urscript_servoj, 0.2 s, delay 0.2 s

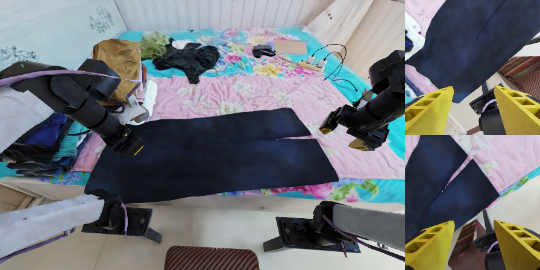R joints -14 69 70 -77 0 22, 219 -366 202, 24 -6 -97, -58 -81 -9, 65. L joints -15 59 66 -81 2 22, 177 257 208, 26 -10 -96, -60 -80 -8, 66. Camera -92 6 563, 65 7 -76, 7 -100 -4
servoj([-0.2478, 1.1996, 1.2132, -1.3389, 0.0007, 0.3835]) # right
rq_move(79) # right
servoj([-0.2704, 1.0314, 1.1455, -1.4092, 0.0286, 0.3844]) # left
rq_move(77) # left

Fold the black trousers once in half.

servoj([-0.2929, 1.1614, 1.0220, -1.2424, 0.0230, 0.5894]) # right
rq_move(102) # right
servoj([-0.5499, 0.9812, 0.9440, -1.3313, -0.0243, 0.3308]) # left
rq_move(103) # left
